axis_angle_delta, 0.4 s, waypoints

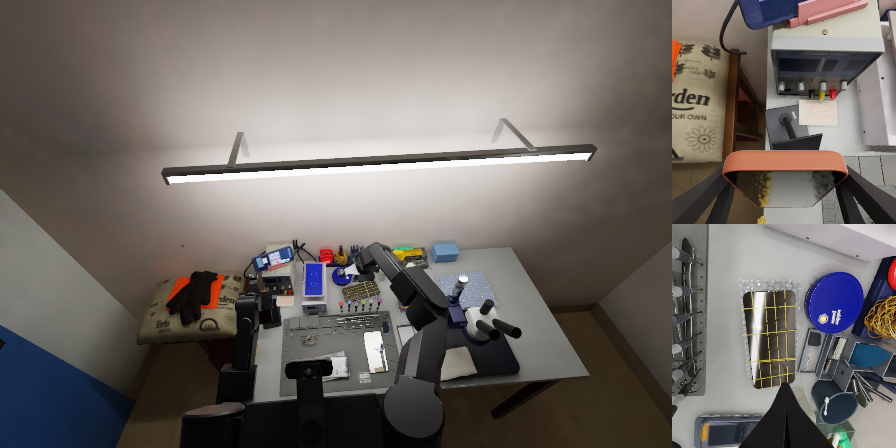R 583 -177 146, 20 12 -97, 95 20 22, 0. L 498 215 176, 62 -2 -79, -1 -100 1, 70. Camera -124 -50 1196, 70 -4 -72, -7 -100 -2

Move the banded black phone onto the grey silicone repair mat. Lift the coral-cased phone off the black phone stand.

right position: 0.9 -0.6 -3.0; rotation: -0.87 0.48 0.09 6.3; gripper: 5.0
left position: -0.8 2.2 1.0; rotation: -0.94 -0.18 -0.30 0.5; gripper: 2.9
